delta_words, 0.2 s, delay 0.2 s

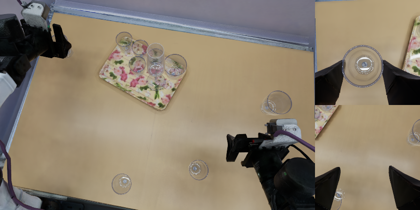R 240 549 51, -3 52 85, 100 1 3, 83. L -334 615 374, 18 58 79, 98 -1 -22, 62. Camera 757, 0 97 24, 100 0 0

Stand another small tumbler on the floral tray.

R tipaway 0 close 1 L right 57 up 34 near 21 tipaway 2 cw 2 close 17
